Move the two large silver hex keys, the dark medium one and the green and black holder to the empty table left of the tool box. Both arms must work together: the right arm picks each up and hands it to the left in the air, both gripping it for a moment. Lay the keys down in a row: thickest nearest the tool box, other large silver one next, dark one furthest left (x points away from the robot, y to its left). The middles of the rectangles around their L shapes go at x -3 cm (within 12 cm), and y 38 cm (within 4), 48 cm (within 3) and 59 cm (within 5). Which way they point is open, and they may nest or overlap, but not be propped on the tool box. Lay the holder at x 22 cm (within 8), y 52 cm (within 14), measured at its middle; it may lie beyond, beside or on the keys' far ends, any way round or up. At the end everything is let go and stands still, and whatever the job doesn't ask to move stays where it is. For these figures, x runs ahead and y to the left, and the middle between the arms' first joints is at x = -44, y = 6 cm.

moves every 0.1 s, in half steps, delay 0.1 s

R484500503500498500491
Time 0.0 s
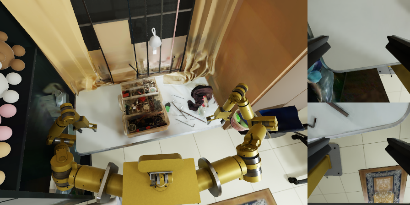C561 R616812373498600498600502506091e661761351 L382813356501600499600499508092e346765328

R467498510502496500491 L504498502
R433500516504488502472e460488528 L504498502
R409502519504484502478e444484535
R388504528504480500460
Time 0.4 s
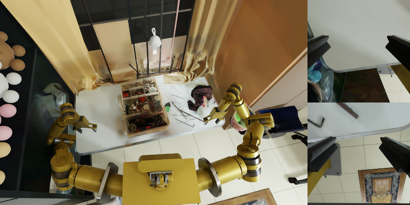C561 R607813374499600499599501512067e654760354 L382813356501600499600499508092e346765328

R370508533504476500471
R365508550504474502481e402480538
R372510567506474502500e410468533
R397510584504474502500
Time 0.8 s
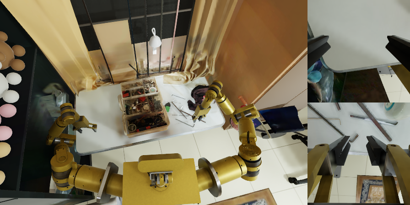C561 R582817383500600501596500529030e634758362 L382813356501600499600499508092e346765328

R400508600504474504500
R408508601504476502500
R408508601504476502500
R421510588502480502500
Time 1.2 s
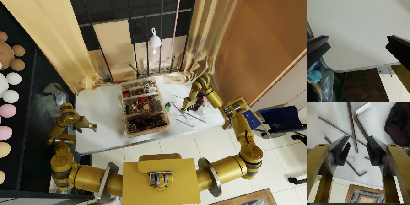C561 R563821405498600504588500548030e617751366 L382813356501600499600499508092e346765328

R428512572502484502500
R447512547500490502500
R462506526500492502500
R479500513
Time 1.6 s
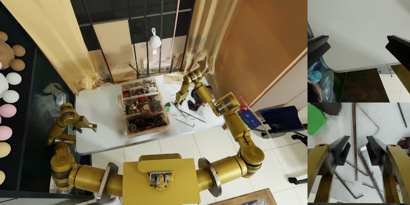C561 R552825419498600505581499558030e601742367 L382813356501600499600499508092e346765328

R490496501
R494496502
R494496502
R496496500
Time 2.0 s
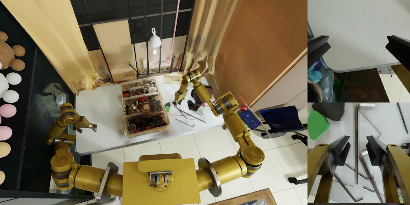C561 R551825420497600505581499559030e599741367 L382813356501600499600499508092e346765328

R498496500
R498496502
R498498502
R496498502
R496496502
R498496500
R498496500
hold
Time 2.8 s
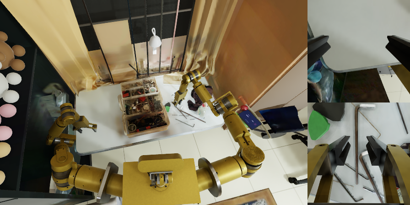C561 R551825420497600505581499559030e599741367 L382813356501600499600499508092e346765328

hold
R496498502
R496498502
hold
R496510500
R492522500
R492532498
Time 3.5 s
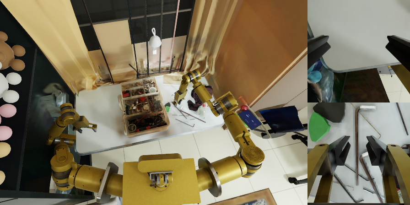C561 R550826421497600505581499559030e599741367 L382813356501600499600499508092e346765328

R496536498
R498526500
R498516500
R498506498
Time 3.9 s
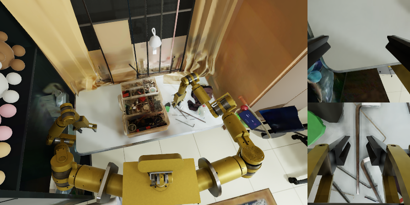C561 R549832421497600505581499559030e598744366 L382813356501600499600499508092e346765328

hold
hold
hold
hold
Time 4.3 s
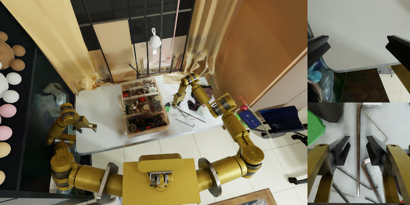C561 R549833420497600505581499559030e597744366 L382813356501600499600499508092e346765328

R500502500
R498504502
R500504500
R500504500
R500504500
R498504500
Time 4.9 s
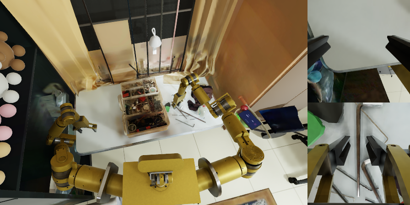C561 R549833421497600505581500559030e597744366 L382813356501600499600499508092e346765328

R500504500
R500500500
hold
R500498500
R500498498
hold
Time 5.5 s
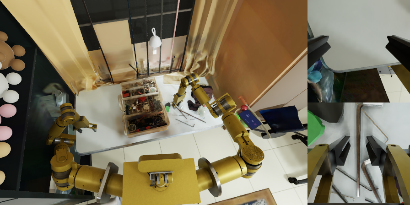C561 R549834421497600505581500559030e597744366 L382813356501600499600499508092e346765328

hold
hold
hold
R500498500500500500470
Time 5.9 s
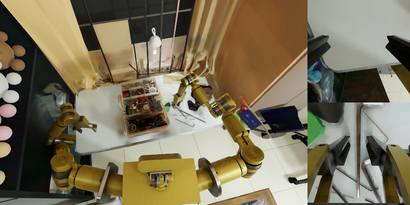C561 R549834421497600505581499559030e597745366 L382813356501600499600499508092e346765328

R500498500500500500470
R500500500500500500482
R500500500500500500494
R500500500500500500494
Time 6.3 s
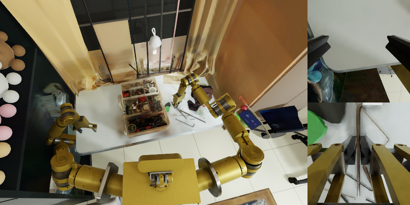C561 R548833420496600505580500559007e597745366 L382813356501600499600499508092e346765328

R500500502500500500494
R500500500
hold
hold
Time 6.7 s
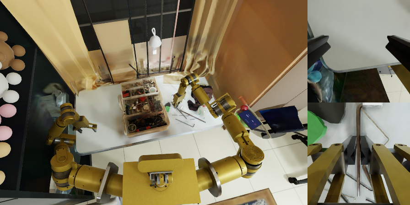C561 R548833420496600505580500559007e597744366 L382813356501600499600499508092e346765328

hold
R500484500
R500470500
R500446502 Le474474493
R500426500500502500494 Le467466490
R493422488502522500494 L490500499
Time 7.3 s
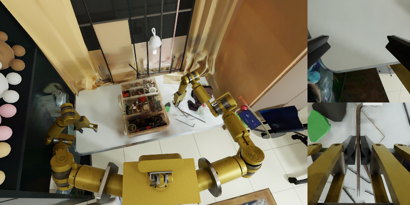C561 R549826420497600505581499559007e597741367 L384813356502600499600498507092e344763328

R486426473502540500494 L494498502
R482436463502550500494 L509492513500494500495
R477440455502558500494 L521488523500490500495e503470522
R473448452502558500494 L544476543500482500483e522458543
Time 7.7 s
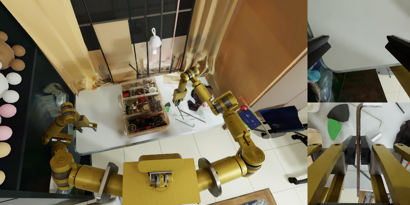C561 R547811413499600506596499527007e596738367 L384812358501600499599499511089e344760329

R471450452502558502494 L553462559500474502486
R469456450500558502494 L582450571500468500472
R467460450500558500494 L602444576500462498481
R463466448500558500494 L617440557500462498474e590432571
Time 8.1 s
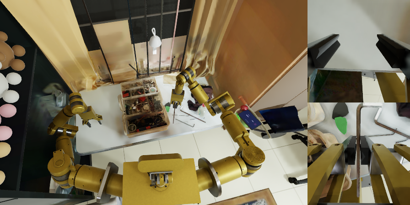C561 R542801402502600506598499479007e590736365 L397804370501600498594500534058e355751341

R461470448500558502494 L626438533500458500486e591426559
R461478448500558500494 L625440515500458500492
R459484448500558500494 L632446502500460500500
R455486447500558502494 L636458496500460500500
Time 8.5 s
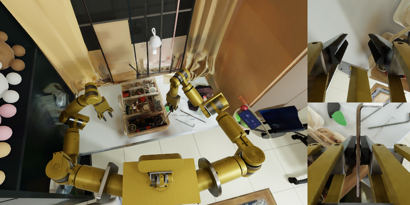C561 R534795392505600505577499436007e580735361 L423793376502600497576500565037e375739353

R455488447500558500494 L641466494500462498500
R455490447500560500494 L643474490500462498500
R453488447500558502494 L641480490500460500500
R455488449500558502494e463482476 L639484490500460500500
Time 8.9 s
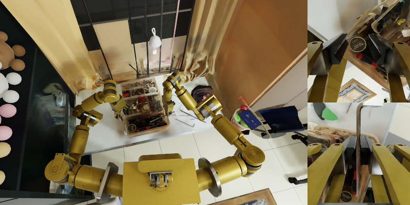C561 R526792382507600503538500408007e570734356 L452786375504600497551500586037e398730357

R455488449500558500494e465476476 L639486490500460500500
R466488462500548498494 L621490489500466500500
R468490464500540500494 L605492490500472500500
R476494473500528502494 L573494492500480500500
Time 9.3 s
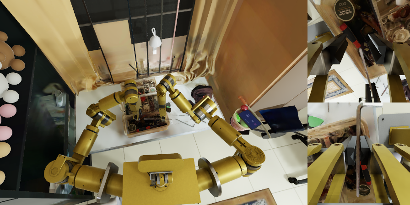C561 R518791372508600500497500400007e563731351 L479784374505600498523501597037e419723354

R483496481498516502494 L548496493500488500500
R492498492500508500494 L522498497e514482493
L506498498e500486498
hold
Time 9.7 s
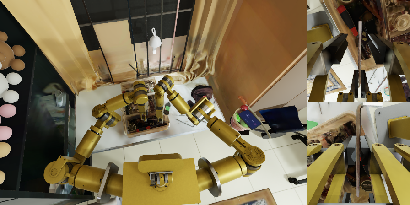C561 R515790369507600499485500401007e561730348 L488784372505600498516501599037e428719351

hold
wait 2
L502516504
L502532506
L500538502
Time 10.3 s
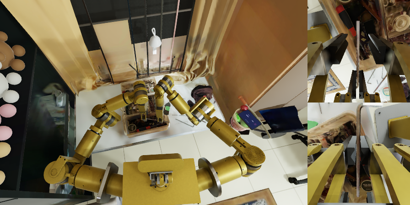C561 R515790369507600499485500401007e561730348 L488785373505600499515500599037e428719351

L500538500
L500522498498500500463
L498508498498500500463
L500502500500500500476
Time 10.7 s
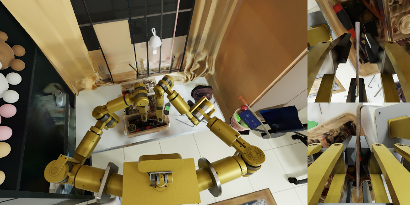C561 R515790369507600499485500401007e561730348 L488791373505600498515501599015e427723351

L500500500500500500495
L500500500500500500495
L500500500500500500495
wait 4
R500500500500500500522
R500500500500500500522
R500500500500500500518
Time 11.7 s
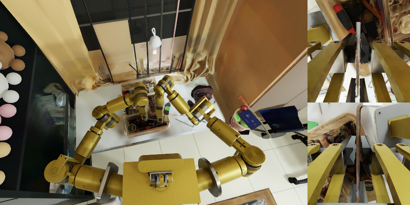C561 R515790369507600499484500401017e561730348 L488791373505600498515501599006e427723351

hold
hold
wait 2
R498484500
R498468500
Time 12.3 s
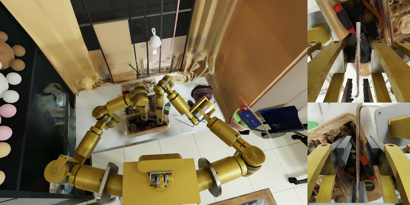C561 R515789369507600499485500401027e561730348 L488791373505600498515501599006e427723352

R504472506500492500500 L486496501500504500495
R509482511500484500500 L470492504500510500495
R523496519500468502500 L441486509500520500495
R534510528500454502500e546514537 L419482513500526500495
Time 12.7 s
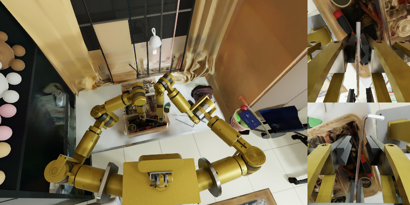C561 R516785370507600500496500400027e562726349 L483790374505600498521500598006e422724353

R546522537500448500500e558520543 L395484522500532500495
R554526541502440500500 L378486525498540500495
R552528541500440502500 L370492531498540500495
R554530541500440500500 L368496532500540500495
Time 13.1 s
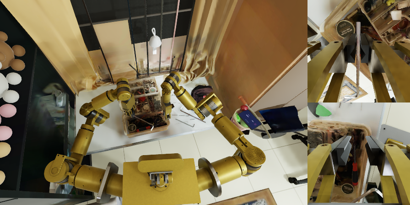C561 R525789377505600502540500408027e572730357 L461786378504600496549501587006e405725357

R552530541500438500500 L368512532500540500495
R552530539498438500500e570512532 L370524533498540500495
R552532539498440500500e570510530 L378546531498538502495
R554534541500440500500 L386564533498538502495
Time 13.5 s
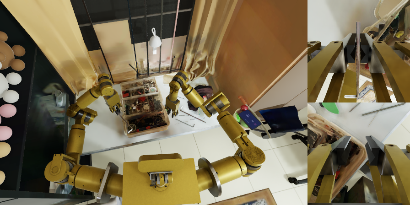C561 R535795384503600502579499439027e585735363 L434790385502600495576502566006e386730357

R548538537500440500500 L392578530498538502495
R546540537498440500500 L394584530498536502495
R544542537498440500500 L394586528498536502495
R544542535498440500500 L394584528498536502495
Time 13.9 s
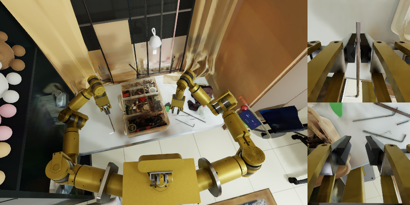C561 R543802392501600503599500485027e598738367 L412805392500600495593502538006e372738353

R546544533498440498500 L411582523498530502495
R544544535500440498500 L429580516498522502495
R544544535498438500500 L458570506498512502495
R544542533498438498500 L484562499
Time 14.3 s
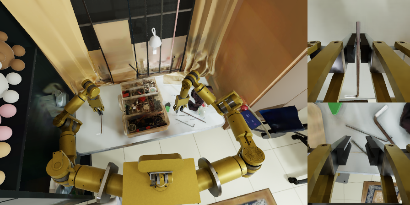C561 R551811399500600502594500535027e607740369 L395822397498600495598503517006e363745348

R544542533498440498500 L496542496
R542542530498440498500 L498524496
R538536528498450498500 L498512498
R531530524498458498500
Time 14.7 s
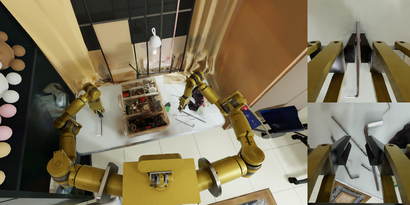C561 R560820406500600500567500575027e613741369 L394830397497600494598504517006e363748347

R521522515500470500500
R516514509500482500500
R510508505500492500500
hold
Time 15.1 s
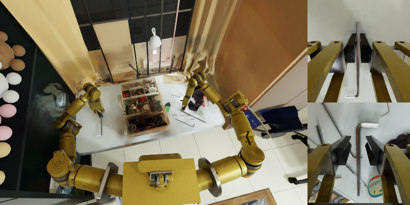C561 R564824409501600500550500587027e615742369 L394830397497600494598504517006e363748347

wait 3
L500502500
L500504500
L500504500
L500504500
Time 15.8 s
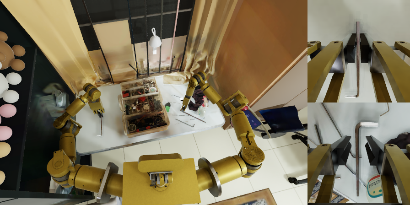C561 R564825409501600500550500587027e616742369 L394830397497600494598504517006e363749347

L500504500
L502504500
L502504500
L500500500
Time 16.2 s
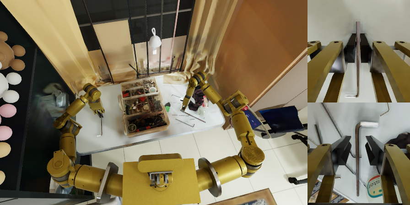C561 R564825409501600500550500587027e616742369 L394831397497600494598504517006e363749347

hold
L500500500
L502498500
L502496498
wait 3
R500510500500498500500 L500500500500500500522
R498522498 L500500500500500500522
R500532496 L500500500500500500517
R500536498
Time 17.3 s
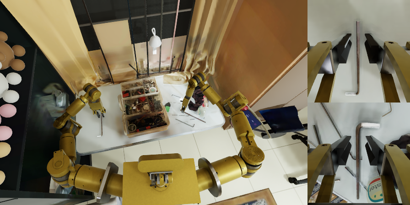C561 R564828409500600500549500587027e616743368 L394831397497600494598504517025e363749347

R500528498
R500516498
R502510498
R500508498
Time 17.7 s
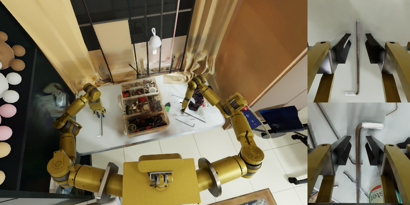C561 R564832409500600500549500587027e616746368 L394831397497600494598504517026e363749347

R500506500500498500473
R500502500500498500473
R500500500500500498485
R500500500500500498492
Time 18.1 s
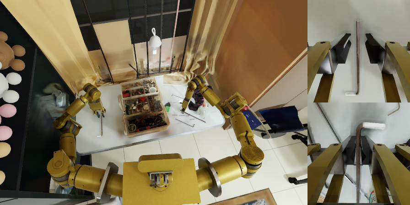C561 R564833409500600500548500588009e616746368 L394831397497600494598504517026e363749347

R500500500500500500492
R500500500500500500492
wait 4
R500484500
R500470500
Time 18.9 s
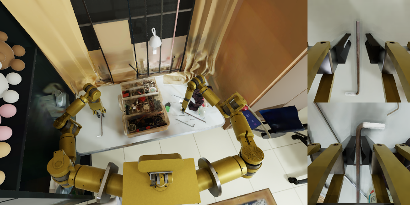C561 R564833409501600500548500588009e616746368 L394831397497600494598504517026e363749347

R498450502
R498436502500502502492
R488442495500516502492
R481456487502530500492
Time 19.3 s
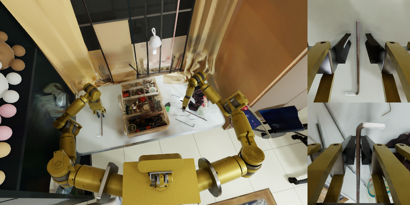C561 R564823408501600499551500586009e615741369 L394831397497600494598504517026e363749347

R473464476502544500492
R464466468500552500492
R460466464500556500492 L500486500
R458466464500558500492 L502472502
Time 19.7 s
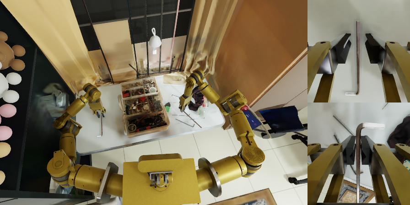C561 R558815403501600499579500561009e611739369 L394831396497600493598504517026e363748347

R458466464500558502492 L516448501500494500500
R456464461502560502492 L528428496502488500500
R458466462502560500492 L557418487502478498500
R458466462500560500492 L579412477502466498500
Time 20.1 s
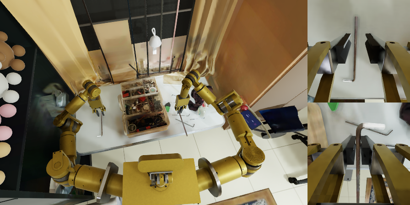C561 R550808395501600500599499517009e605739368 L398819395497600493597505526026e365744349

R456466461500558502492 L590412473502464498500
R454468463500558502492 L594412473502466498500
R454472463500560500492 L596414473502466498500
R454474463500558500492 L600416474504466498500
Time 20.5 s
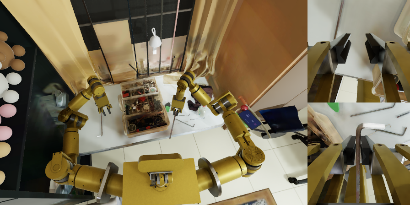C561 R542801387501600500595499469009e596738367 L416801388500600493584504553026e374736354

R452476465500558502492 L608428474504464498506
R452478467500560502492 L616438475502464498506
R452480467500558500492 L622456473502466498508
R450482467500560500492 L626470475502464498505
